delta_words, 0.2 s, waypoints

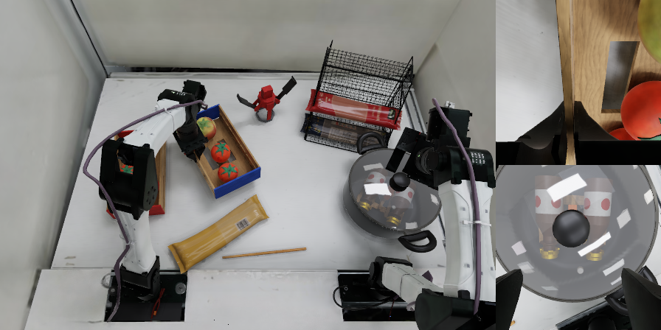R 402 712 380, 28 82 50, 88 -1 -47, 87. L -153 875 522, -7 99 14, 88 0 48, 5. Camera 951, 1 87 49, 100 -1 0

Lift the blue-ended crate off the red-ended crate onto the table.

R left 1 near 1 tipaway 1 open 1 L down 12 away 2 tipaway 1 ccw 1 close 5
